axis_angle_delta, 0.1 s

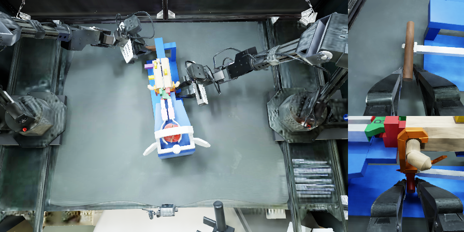R 78 -26 64, -19 90 -40, 98 20 0, 12. L 269 71 43, 18 -76 -62, -96 -27 6, 14. Camera -198 -18 812, 25 -1 -97, -2 -100 1

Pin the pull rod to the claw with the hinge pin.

right position: 0.3 -0.7 -0.1; rotation: -0.95 -0.29 -0.08 0.3; gripper: 0.0
left position: 0.2 -0.7 -0.2; rotation: -0.60 0.60 0.53 0.7; gripper: 0.0
